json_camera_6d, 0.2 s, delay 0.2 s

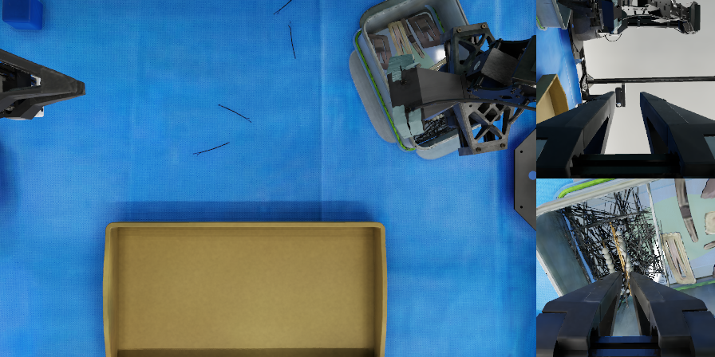R 245 -106 640, -3 -1 100, -17 -99 -1, 1. L -198 -94 468, 100 -2 2, 2 0 -100, 18. Camera 699, 2 0 -100
{"right": {"position": [0.245, -0.106, 0.640], "rotation": [-0.985, 0.167, -0.031, -0.167, -0.986, -0.013], "gripper": 0.001}, "left": {"position": [-0.198, -0.094, 0.468], "rotation": [-0.023, -1.000, -0.005, 0.017, 0.005, -1.000], "gripper": 0.018}}

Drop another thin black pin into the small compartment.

{"right": {"position": [0.245, -0.106, 0.641], "rotation": [-0.986, 0.167, -0.029, -0.167, -0.986, -0.011], "gripper": 0.018}, "left": {"position": [-0.198, -0.094, 0.468], "rotation": [-0.021, -1.000, -0.004, 0.019, 0.004, -1.000], "gripper": 0.018}}
